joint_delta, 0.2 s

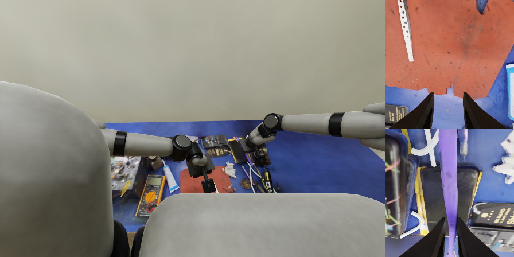R joints -56 48 -80 -87 -82 -39 -26, 455 -210 82, 19 2 -98, -21 98 -2, 12. L joints -52 44 -90 -118 -46 4 -66, 318 33 102, 1 -1 -100, -29 96 -1, 30. Torso joints 705. Base. Camera 65 61 659, 69 1 -72, 0 -100 -1

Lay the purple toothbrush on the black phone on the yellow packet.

R518467523558500486501488 L510467497502494527480501 B500500500
